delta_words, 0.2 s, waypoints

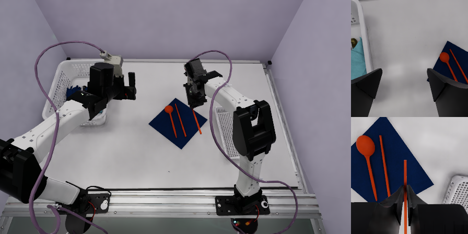R 85 781 543, -14 90 40, 97 5 23, 4. L -198 664 541, 17 51 84, 99 -7 -15, 86. Camera 869, 1 85 52, 100 -1 0

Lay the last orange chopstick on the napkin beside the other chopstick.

R left 24 up 1 away 17 tipaway 2 tipright 1 close 4 L right 0 tipaway 0 open 1
